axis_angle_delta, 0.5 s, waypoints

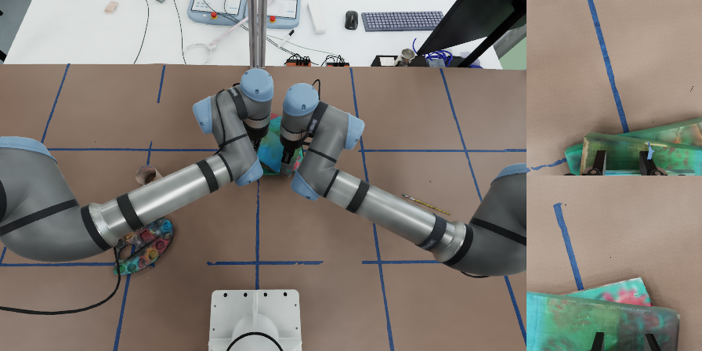R 546 -110 63, 0 -2 -100, -95 30 0, 45. L 580 1 67, 1 2 -100, 96 -28 1, 43. Camera 194 -4 829, 34 -2 -94, -1 -100 2

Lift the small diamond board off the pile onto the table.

right position: -3.3 3.4 0.5; rotation: 0.18 -0.02 -0.98 5.7; gripper: 4.6
left position: -2.7 1.5 0.1; rotation: -0.09 0.08 -0.99 6.7; gripper: 4.3
